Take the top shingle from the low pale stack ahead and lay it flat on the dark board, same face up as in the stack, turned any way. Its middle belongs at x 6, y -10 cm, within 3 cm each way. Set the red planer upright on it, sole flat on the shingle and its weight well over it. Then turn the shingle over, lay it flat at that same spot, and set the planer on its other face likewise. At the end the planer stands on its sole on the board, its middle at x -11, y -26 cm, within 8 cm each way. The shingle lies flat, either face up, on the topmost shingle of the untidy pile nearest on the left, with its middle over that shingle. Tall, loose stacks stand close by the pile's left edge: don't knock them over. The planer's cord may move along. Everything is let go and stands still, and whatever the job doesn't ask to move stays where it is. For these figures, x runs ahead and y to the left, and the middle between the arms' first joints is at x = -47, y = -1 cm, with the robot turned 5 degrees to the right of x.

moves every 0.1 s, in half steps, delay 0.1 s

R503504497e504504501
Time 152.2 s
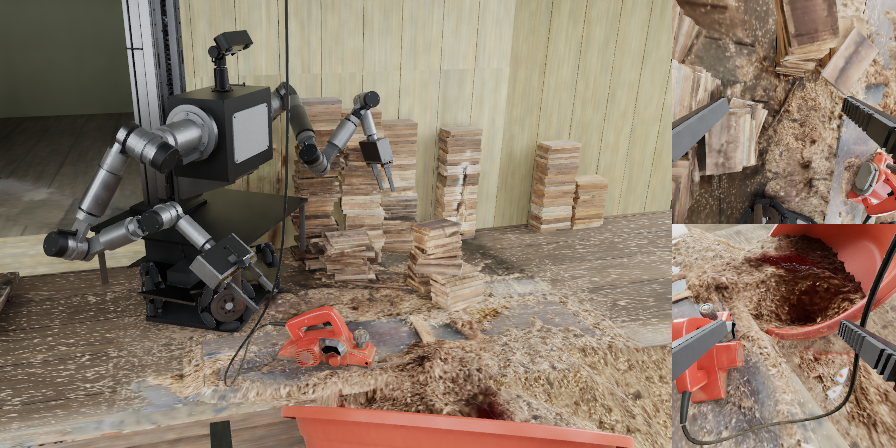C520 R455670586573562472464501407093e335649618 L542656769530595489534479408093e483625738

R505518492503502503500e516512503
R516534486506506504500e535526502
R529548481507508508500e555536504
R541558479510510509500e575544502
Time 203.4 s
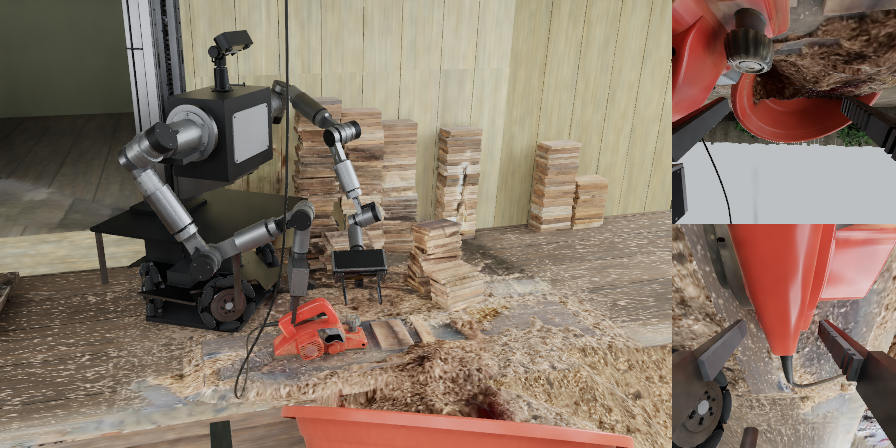C520 R466708636487599499512500401060e414659628 L518702646508545411600499508092e497601737

hold
hold
hold
R503496501e504500492
R512488504499500496500e511496473
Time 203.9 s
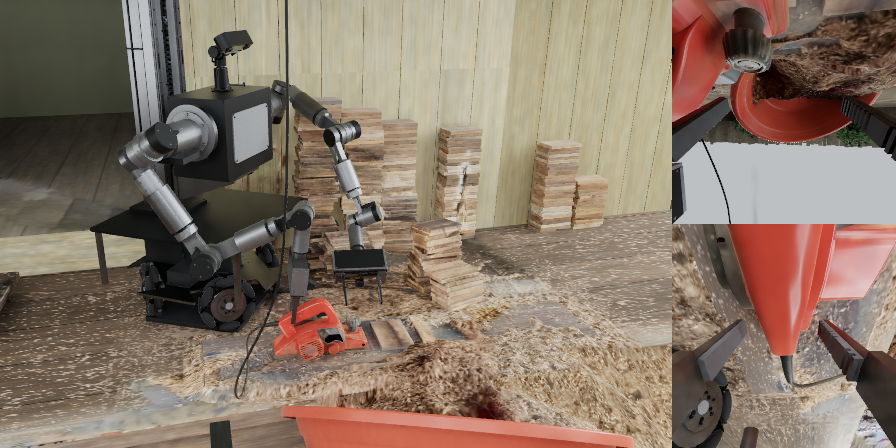C520 R467707637488599499512500401060e416658624 L518702646508545411600499508092e497601737

R515482507501500496500e520492450
R511482500e527488435
R501482496e528484430
R493486492499498503500e522482439
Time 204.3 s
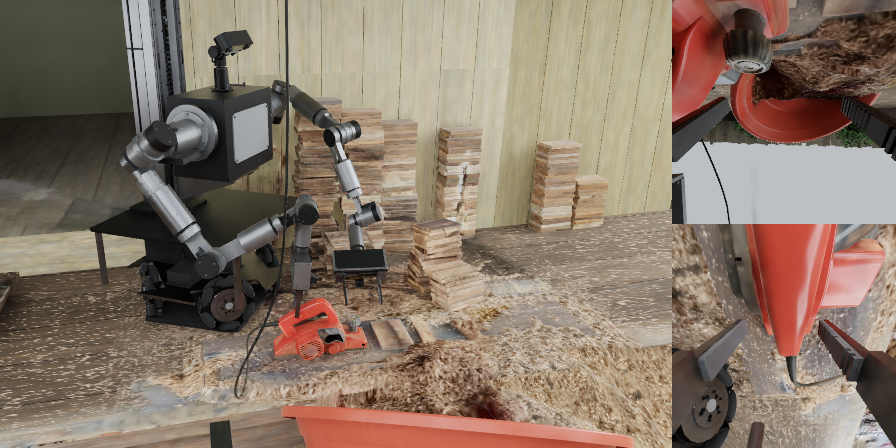C520 R468703638489599500512501401060e419656617 L518702646508545411600500509092e497601737

R493492492498500505500e516486462
R496498495e507494485
hold
hold
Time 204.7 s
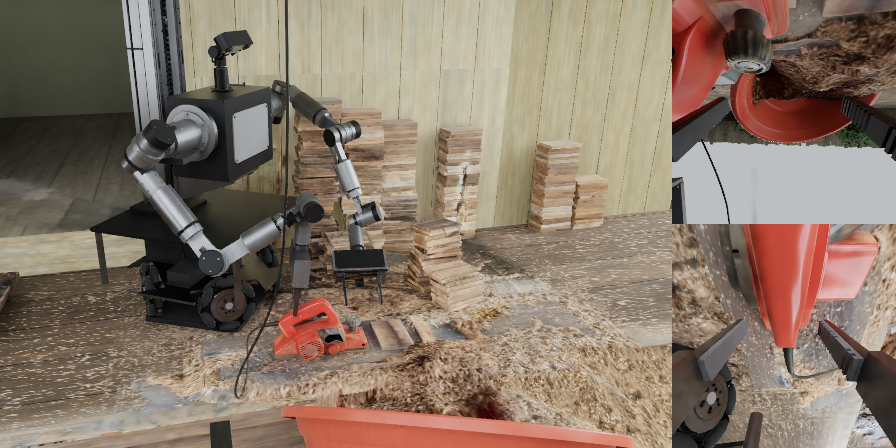C520 R467702637488599499512500401060e422655610 L518702646508545411600500509092e497601737

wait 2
L500500500501498502500e499498498
L503504503500494506500e497500499
L510508503500490511500e497504499
L513512506500486517500e495508498
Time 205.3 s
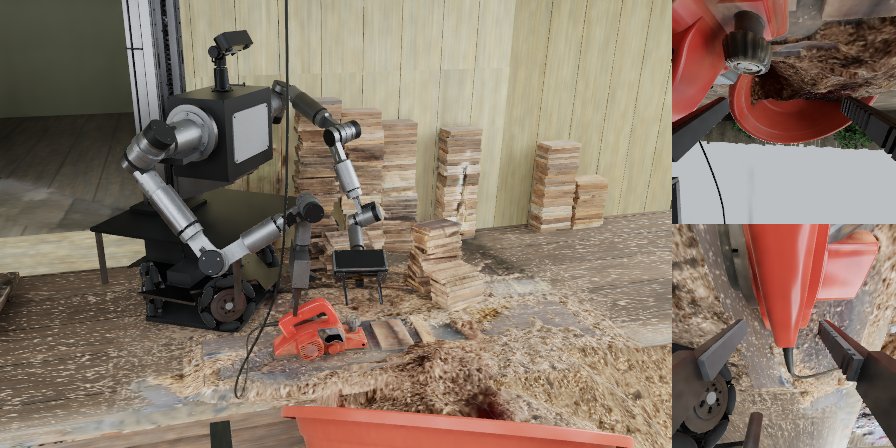C520 R467702637488599499512500401060e422655610 L519703646509546412599504512092e496601737

L515516507499480522500e493508498
L520518508499476526500e492510496
L522518509498472530500e490512497
L526520512495470534500e490514497
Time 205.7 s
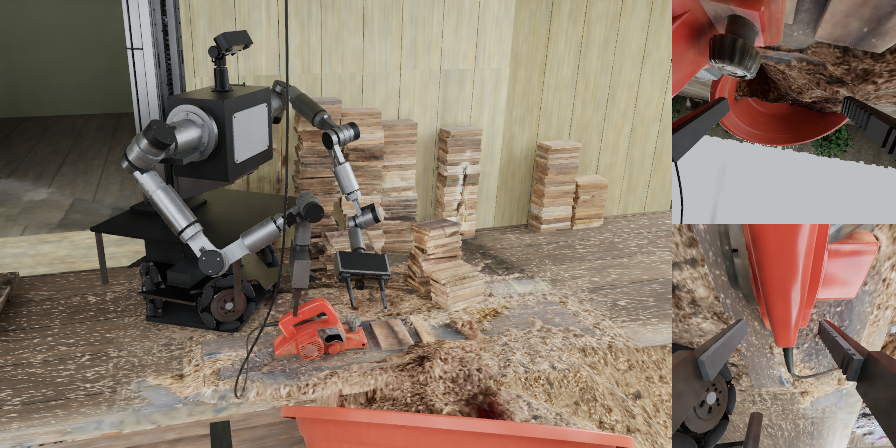C520 R467702637488599499512500401060e422655610 L524707648517547414591526532092e495604736

L526522512494468536500e489518498
L526522512493466539500e489516498
L527520511491464539500e488516496
L527518511491464539500e486516497
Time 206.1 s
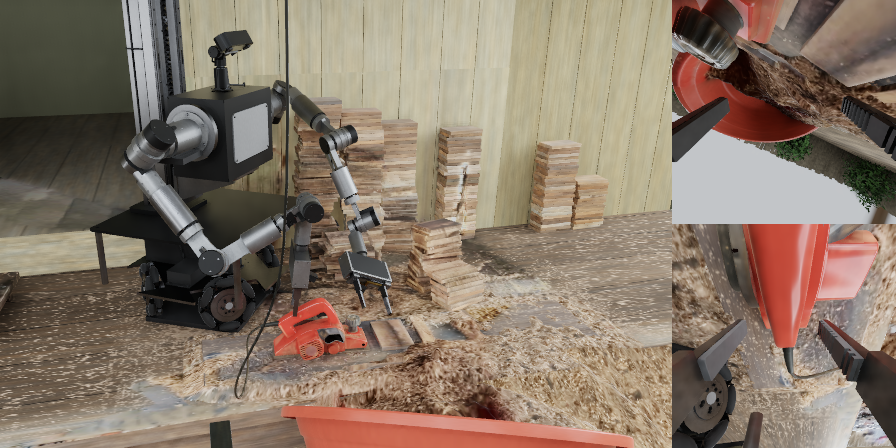C520 R467702637488599499512500401060e422655610 L530711651524548416572549549092e493607736

L525518510489462540500e486514497
L525516510487462541500e487516498
L523516511485464540500e487516498
L522512509484466538500e487516498
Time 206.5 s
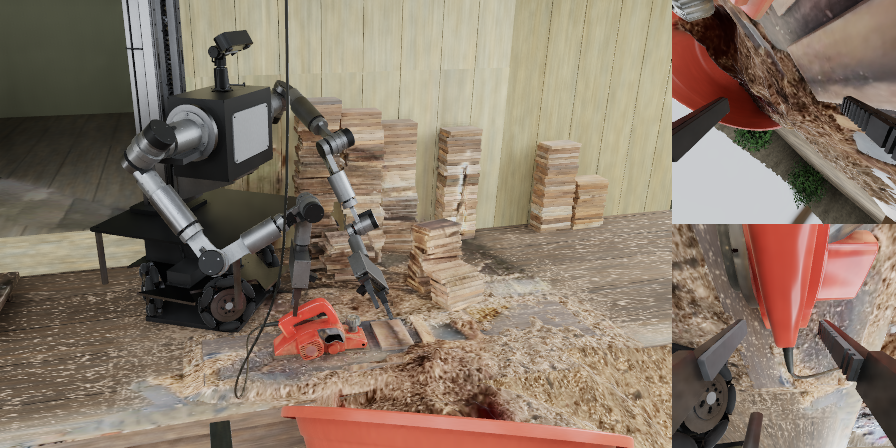C520 R467702637488599499512500401060e422655610 L536715654533549419533574558092e490611735

L520512508484466538500e487514498
L519508506483468536500e487514498
L515508505484470531500e489512498
L512506504485474529500e489512500
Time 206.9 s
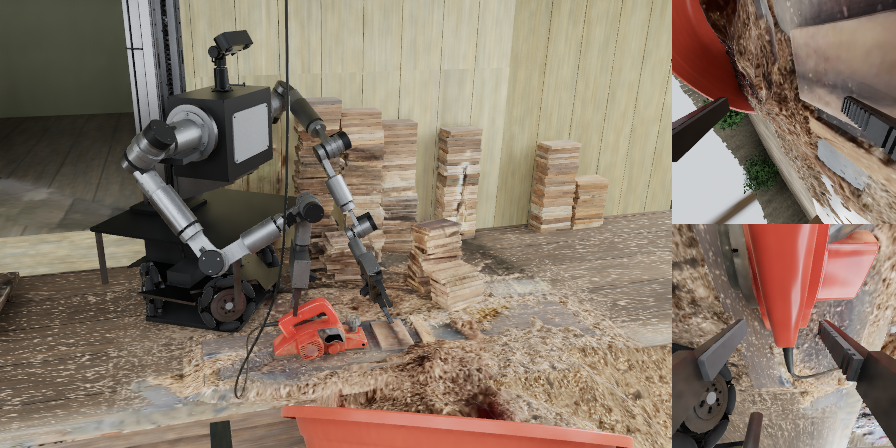C520 R467702637488599499512500401060e422655610 L540717655539548422500585552092e487613735

L511506502486478526500e491510499
L510504503489480521500e491510499
L507504502489484517500e493506498
L504500501491488512500e496506499
